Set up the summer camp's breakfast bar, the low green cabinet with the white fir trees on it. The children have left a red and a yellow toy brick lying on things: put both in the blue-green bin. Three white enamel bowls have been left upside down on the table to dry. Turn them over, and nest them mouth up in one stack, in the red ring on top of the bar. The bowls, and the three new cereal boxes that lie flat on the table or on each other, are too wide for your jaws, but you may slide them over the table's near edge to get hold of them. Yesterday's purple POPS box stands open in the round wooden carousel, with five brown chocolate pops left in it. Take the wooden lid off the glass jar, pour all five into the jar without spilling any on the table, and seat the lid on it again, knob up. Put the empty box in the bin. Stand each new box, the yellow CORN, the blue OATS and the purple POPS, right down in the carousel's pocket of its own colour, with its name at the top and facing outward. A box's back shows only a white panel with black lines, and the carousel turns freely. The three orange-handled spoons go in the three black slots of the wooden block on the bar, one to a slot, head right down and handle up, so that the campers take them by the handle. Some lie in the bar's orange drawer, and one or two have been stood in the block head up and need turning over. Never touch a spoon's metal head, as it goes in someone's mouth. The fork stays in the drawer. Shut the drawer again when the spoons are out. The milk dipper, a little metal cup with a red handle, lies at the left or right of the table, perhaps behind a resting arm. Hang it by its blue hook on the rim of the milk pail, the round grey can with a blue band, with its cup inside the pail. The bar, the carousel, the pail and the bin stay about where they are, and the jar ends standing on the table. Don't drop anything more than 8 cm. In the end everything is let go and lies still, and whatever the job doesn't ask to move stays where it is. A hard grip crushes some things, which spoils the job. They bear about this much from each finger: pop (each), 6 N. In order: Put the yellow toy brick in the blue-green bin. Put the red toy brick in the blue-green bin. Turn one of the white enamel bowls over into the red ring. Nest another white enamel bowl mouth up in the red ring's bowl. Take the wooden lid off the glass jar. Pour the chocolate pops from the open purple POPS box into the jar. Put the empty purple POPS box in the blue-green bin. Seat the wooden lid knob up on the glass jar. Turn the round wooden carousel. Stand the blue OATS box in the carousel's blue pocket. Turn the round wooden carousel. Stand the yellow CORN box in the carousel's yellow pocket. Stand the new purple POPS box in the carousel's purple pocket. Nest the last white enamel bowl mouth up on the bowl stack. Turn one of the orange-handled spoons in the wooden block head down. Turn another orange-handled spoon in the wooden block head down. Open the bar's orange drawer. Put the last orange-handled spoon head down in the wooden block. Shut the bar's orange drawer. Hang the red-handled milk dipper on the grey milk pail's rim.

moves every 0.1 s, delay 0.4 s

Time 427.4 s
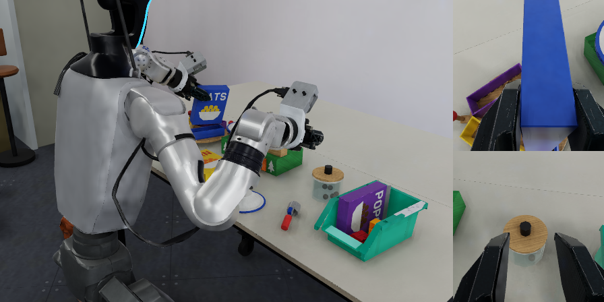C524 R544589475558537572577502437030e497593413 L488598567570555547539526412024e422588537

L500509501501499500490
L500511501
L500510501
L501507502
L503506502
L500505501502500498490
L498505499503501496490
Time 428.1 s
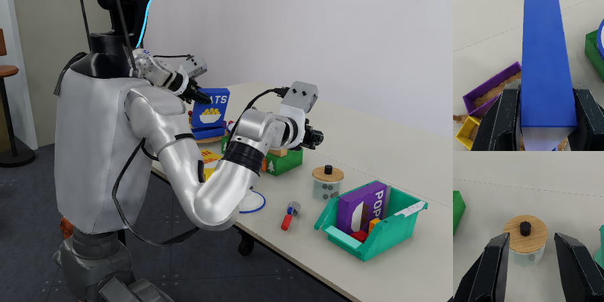C524 R544589475558537572577502437030e497593413 L489601567570554548540527412024e421589536

L496502498504502493490
L495501499504502493490e480501494
L496500498503502495490e485500496
L498501497502501497490
L500501495499501499490
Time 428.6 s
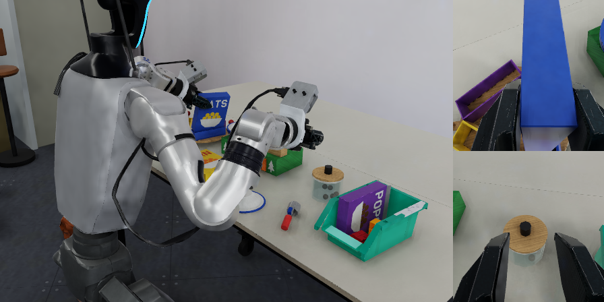C524 R544589475558537572577502437030e497593413 L489603567572550548540527412024e418590535

L499502496
L498502498496500499490
L498502499495500498490
L497503501493500497490
L497503503493500497490
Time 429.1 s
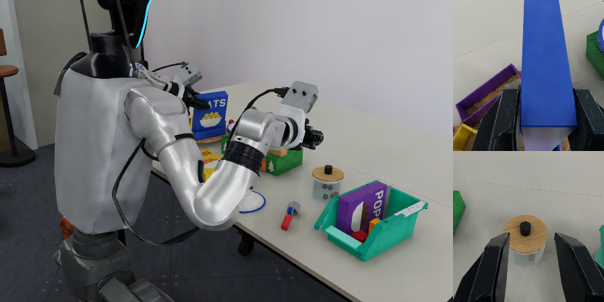C524 R544589475558537572577502437030e497593413 L488603567575545549540527413024e414591533

L496505505490501496490
L495507506488501496490
L493510508486501496490
L492513508485501497490
L492517507488500499490
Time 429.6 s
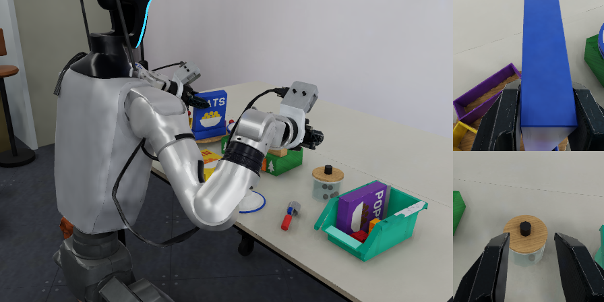C524 R544589475558537572577502437030e497593413 L488603568577544546542519411024e413591533

L491522506490499501490
L490522504494498504490
L490522502495498506490
L489523501496497507490
L489522501496497507490
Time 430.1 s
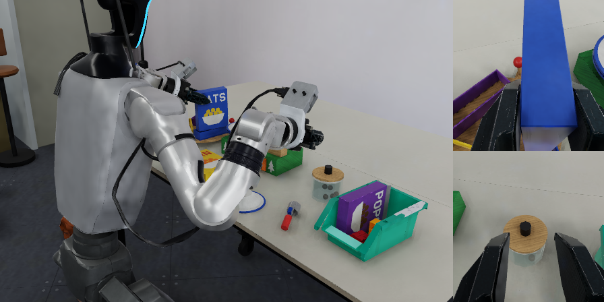C524 R544589475558537572577502437030e497593413 L488601571584540536539502408024e413591533

L489522501496497507490
L489523501496497508490
L489523501496497508490
L489523501496497508490
L489523501496497508490
